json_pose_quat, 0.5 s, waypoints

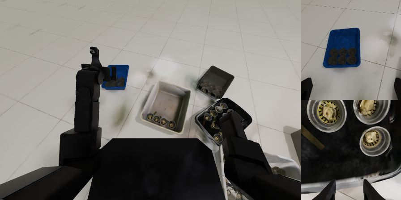R 382 -450 148, -11 -4 -99, -93 -35 11, 33. L 609 270 475, 84 10 -53, 3 -99 -14, 99. Base. Camera 219 26 833, 50 0 -87, 0 -100 0
{"right": {"position": [0.382, -0.450, 0.148], "rotation": [0.045, 0.820, -0.570, -0.033], "gripper": 0.033}, "left": {"position": [0.609, 0.270, 0.475], "rotation": [0.068, -0.874, 0.020, -0.481], "gripper": 0.099}, "base": [0.000, 0.000, 0.000]}

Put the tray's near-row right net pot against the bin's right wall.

{"right": {"position": [0.372, -0.470, 0.124], "rotation": [0.053, 0.784, -0.617, -0.045], "gripper": 0.034}, "left": {"gripper": 0.100}}
